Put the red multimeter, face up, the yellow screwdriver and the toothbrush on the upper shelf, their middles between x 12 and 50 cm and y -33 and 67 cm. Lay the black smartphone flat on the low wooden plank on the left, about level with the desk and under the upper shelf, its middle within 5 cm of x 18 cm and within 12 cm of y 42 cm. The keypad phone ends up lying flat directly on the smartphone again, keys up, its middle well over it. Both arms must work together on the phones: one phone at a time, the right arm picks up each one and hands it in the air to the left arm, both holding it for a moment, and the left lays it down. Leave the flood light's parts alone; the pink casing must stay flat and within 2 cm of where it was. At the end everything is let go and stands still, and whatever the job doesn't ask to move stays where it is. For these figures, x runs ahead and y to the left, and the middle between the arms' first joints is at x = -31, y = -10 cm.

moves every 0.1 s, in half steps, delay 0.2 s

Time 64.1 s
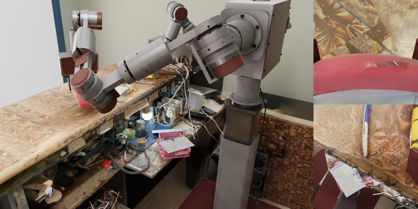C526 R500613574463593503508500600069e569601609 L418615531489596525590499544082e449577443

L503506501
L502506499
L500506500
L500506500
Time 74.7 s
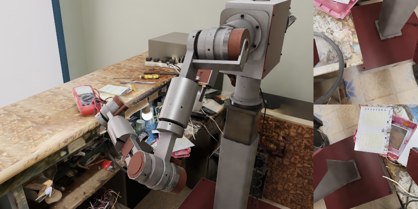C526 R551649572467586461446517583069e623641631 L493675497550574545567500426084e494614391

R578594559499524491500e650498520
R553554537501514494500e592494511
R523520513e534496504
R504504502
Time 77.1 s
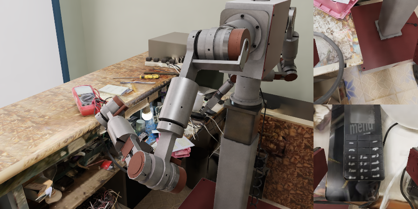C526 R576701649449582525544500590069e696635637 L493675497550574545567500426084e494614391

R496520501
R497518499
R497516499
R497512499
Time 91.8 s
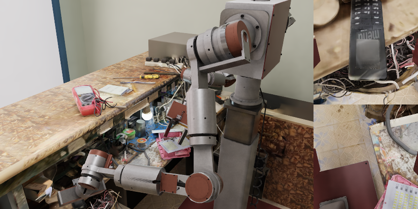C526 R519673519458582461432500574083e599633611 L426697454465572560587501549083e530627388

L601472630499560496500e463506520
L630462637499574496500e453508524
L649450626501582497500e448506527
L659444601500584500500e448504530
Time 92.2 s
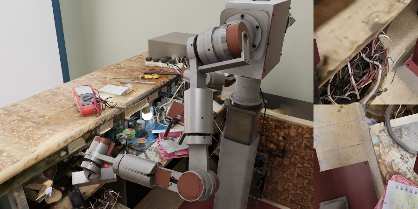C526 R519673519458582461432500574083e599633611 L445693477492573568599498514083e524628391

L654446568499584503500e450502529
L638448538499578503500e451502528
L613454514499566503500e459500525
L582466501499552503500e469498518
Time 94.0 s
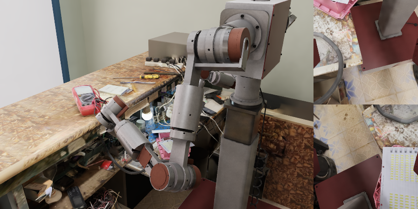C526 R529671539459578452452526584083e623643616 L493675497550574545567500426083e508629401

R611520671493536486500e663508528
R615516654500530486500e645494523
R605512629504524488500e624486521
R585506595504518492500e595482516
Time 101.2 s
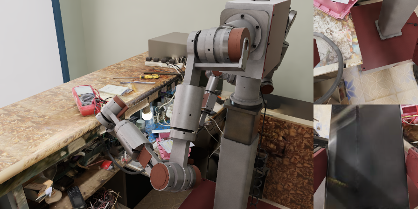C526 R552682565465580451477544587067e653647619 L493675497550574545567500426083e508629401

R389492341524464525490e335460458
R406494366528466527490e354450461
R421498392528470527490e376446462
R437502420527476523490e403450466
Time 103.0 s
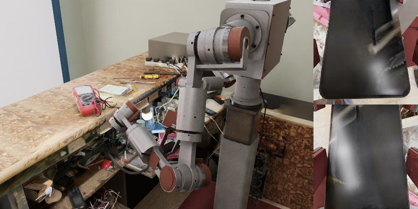C526 R513683514458582461433501574067e598632605 L503684505550574545568499426083e514635406

hold
L500500500500500500471
L500500500500500500471
L500500500500500500488
L500500500500500500488
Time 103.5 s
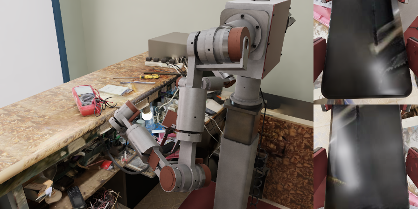C526 R513683514459582461432501574067e598632605 L503684505550574545568499426066e514635406

L500500500500500500488
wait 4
R500500500500500500518
R500500500500500500518
R500500500500500500507
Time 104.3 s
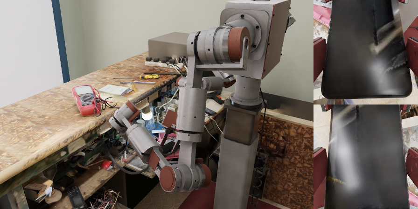C526 R513683514458582461433501574072e598632605 L503684505550574545568499426066e514635406

hold
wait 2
R516464513
R529430526
R517456518e518512502
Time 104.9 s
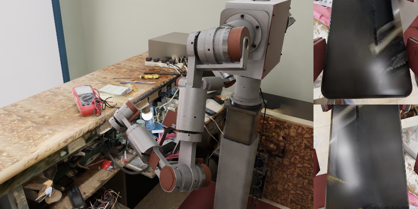C526 R514681514459582461432501574083e598632605 L503684505550574545568499427066e514635406

R502492506e520512487
hold
hold
hold
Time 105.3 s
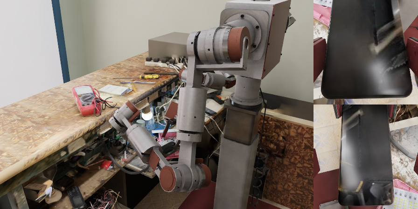C526 R516673517458582461433500574083e600633606 L503684505550574545568499427066e514635406

hold
L494502494500498500490e503500498
L474510479497488499490e515500490
L453518459493476497490e527498482
L438524436491466494490e538498474
L429526415491460494490e548496471
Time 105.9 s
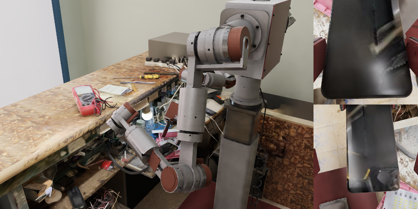C526 R516673517458582461433500574083e600633606 L498685502547575548573498431066e516634404

L426528396489456495490e554494466
L431526382489454495490e555492468
L440522374489454495490e557490469
L451518376489458495490e552488473
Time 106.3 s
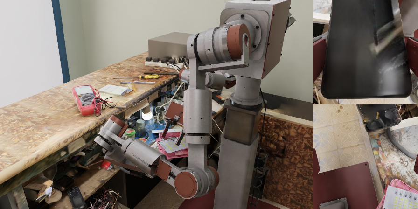C526 R516673517458582461433500574083e600633606 L482690482533577555590491458066e526633398

L465512389491464497490e543490478
L477506412493472497490e535492484
L489502447496484498490e521494491
L498500482e507498496
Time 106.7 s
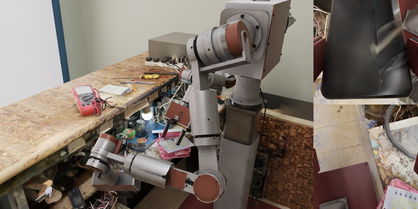C526 R516673517458582461433500574083e600633606 L472694457519580557598486487066e536631393

hold
hold
hold
hold
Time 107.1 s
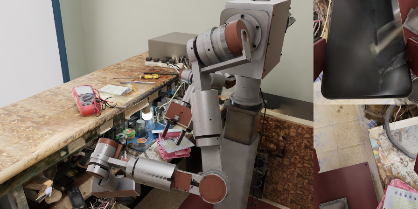C526 R516673517458582461433500574083e600633606 L472694452517581557599485492066e540632395

L479508512502492506490e505512518
L431522541506470516490e518540567
L385532572512446521490e528566625
L365534590514434522490e531570669
L376526592515434519490e528556686
L406516582513446513490e522534666
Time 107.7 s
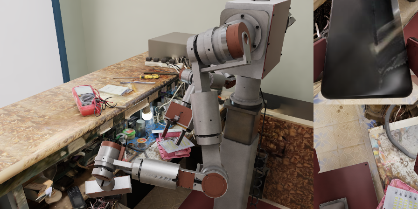C526 R516673517458582461433500574083e600633606 L455700462490578562598496520066e543639410

L448508559509468506490e511514610
L481502525504488502490e504504543
L496500505
hold
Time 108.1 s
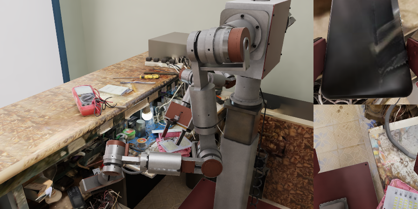C526 R516673517458582461433500574083e600633606 L438703477464572560586501551066e547647438

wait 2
L500502500
L500504500
L500506500
L500506500
L500504500
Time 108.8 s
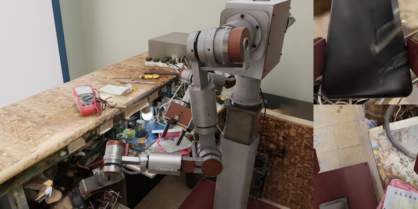C526 R516673517458582461433500574083e600633606 L438704477464572560586500552066e547647439

L498504501
L499504503
L501504502
L500506500
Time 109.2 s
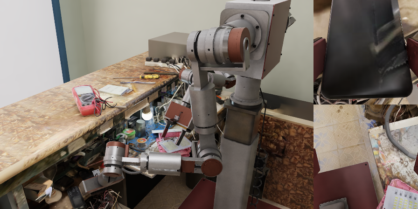C526 R516673517458582461433500574083e600633606 L438705477464572559585500552066e547647439

L500506500
L500504500
L500500500
hold
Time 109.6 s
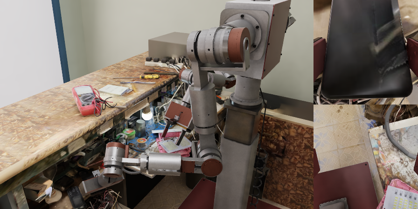C526 R516673517458582461433500574083e600633606 L437705477463571559585501552066e547647439

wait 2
L500500500500500500516
L500500500500500500516
L498500501500500500506
hold
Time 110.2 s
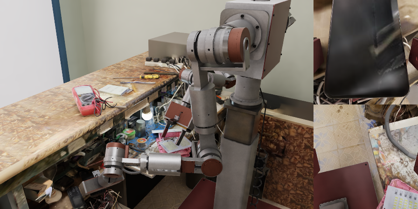C526 R516673517458582461433500574083e600633606 L437705477463571559585501552079e547647439

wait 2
L511464481
L523426463
L513452477
L503492493
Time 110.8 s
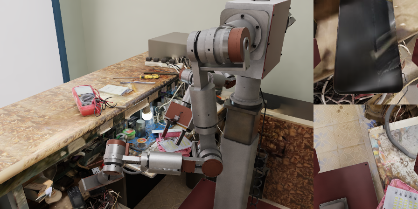C526 R516673517458582461433500574083e600633606 L438699475463571560585501552082e547647439

L500500500
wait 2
L483508482501502502500e482498476
L447520439504506502500e442490428
L415518398505504504500e414478396
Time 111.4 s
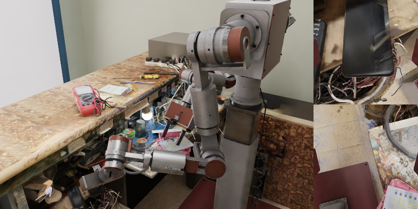C526 R516673517458582461433500574083e600633606 L439696472463571560586501552082e547646434

L425504408e427476416
L465496458e468488463
L493498493
hold
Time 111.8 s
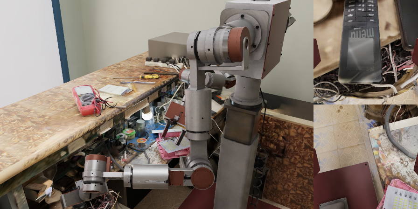C526 R516673517458582461433500574083e600633606 L426699455463569562587501550082e535643419

hold
hold
L496510505501500502486
L493518512501498502486
L492518513500498500495
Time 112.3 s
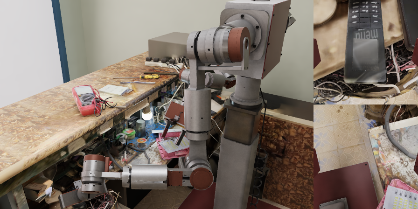C526 R516673517458582461433500574083e600633606 L425699455463569562587502550077e534643419

L494514509
L496514505
L498518501
L500518500
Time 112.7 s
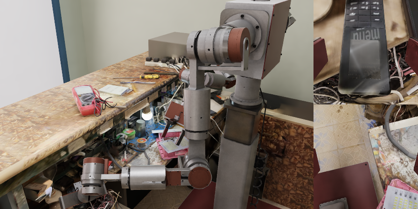C526 R516673517458582461433500574083e600633606 L424703457462569562586502551069e534643421

L500508500
L500504500
L500508500
L498506501500498500468
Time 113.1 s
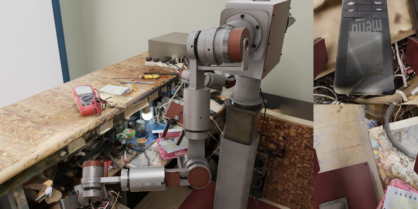C526 R516673517458582461433500574083e600633606 L424706457462569562586502551068e533643421

L498502501500498500468
L500500500500500500487
L500498500500500500489
L500500500500500500489
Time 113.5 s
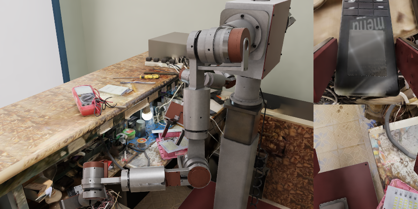C526 R516673517458582461433500574083e600633606 L424707457461568562586502551048e533643421

L500500500500500500489
L504472492
L509448484
L505468489
L502494496
hold
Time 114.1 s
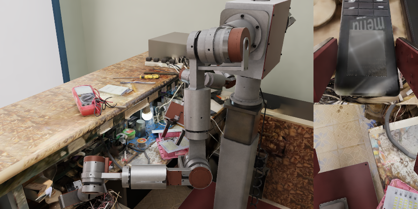C526 R516673517458582461433500574083e600633606 L424700456461568562586502551048e534643421

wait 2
L507504517e504504517
L525508555499502498490e518516560
L540506593495500496490e533522608
L544498610495498496490e543518633
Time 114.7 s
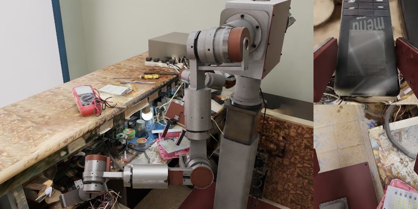C526 R516673517458582461433500574083e600633606 L426701458462569562586502551048e536644424

L540492596496496498490e540508625
L525490563e528502585
L511496524e511500534
L503498505
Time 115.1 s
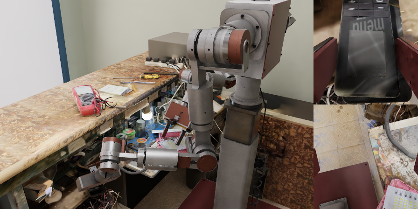C526 R516673517458582461433500574083e600633606 L435701478463572559585502552048e544647446

hold
hold
hold
L500502500
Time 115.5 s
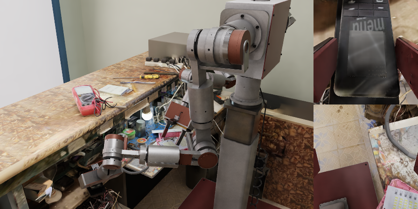C526 R516673517458582461433500574083e600633606 L436700480463572559585501552048e545647450

L500504500
L500506500
L500506500
L500504500e502502482
L500504500e503502476
L500506500
L500506500
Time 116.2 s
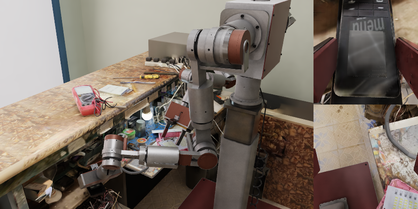C526 R516673517458582461433500574083e600633606 L435701480462572559585502552048e545647449

L500504500
L500500500
hold
hold
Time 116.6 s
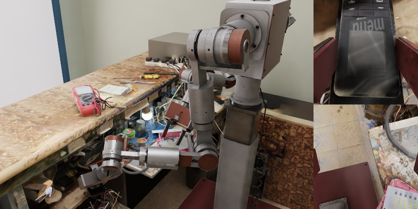C526 R516673517458582461433500574083e600633606 L435701480462571559585502553048e545647448

hold
L500502500500500500518
L500502500500500500518
L500500500500500500507
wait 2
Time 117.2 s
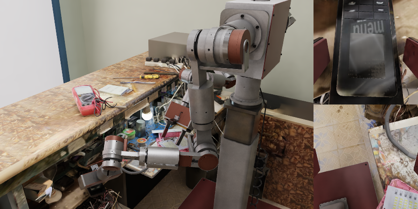C526 R516673517458582461433500574083e600633606 L435701480462571559585502553065e545647447

hold
L511474481500500500510
L523448463500500500510
L527442458500500500511
L527442458500500500509
L517468474
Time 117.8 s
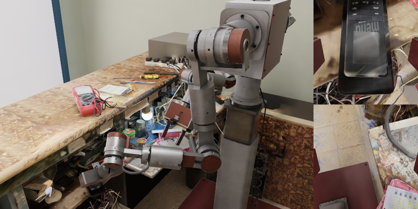C526 R516673517458582461433500574083e600633606 L438694476462571559585502552077e547647445

L504494492
L500500500
hold
hold
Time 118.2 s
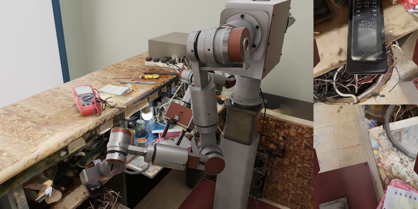C526 R516673517458582461433500574083e600633606 L441688471462571559585502553083e549647442

hold
hold
hold
hold
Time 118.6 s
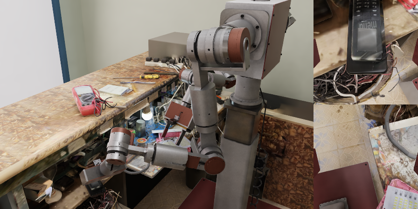C526 R516673517458582461433500574083e600633606 L441688471462571559585502553083e549647442

hold
hold
hold
hold
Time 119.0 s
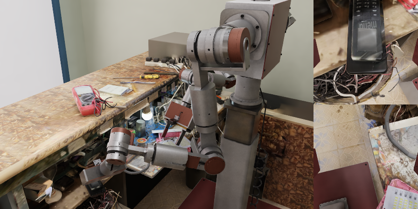C526 R516673517458582461433500574083e600633606 L441688471462571559585502553083e549647442

hold
hold
hold
hold
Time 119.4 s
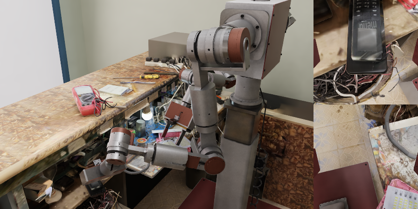C526 R516673517458582461433500574083e600633606 L441688471462571559585502553083e549647442

done
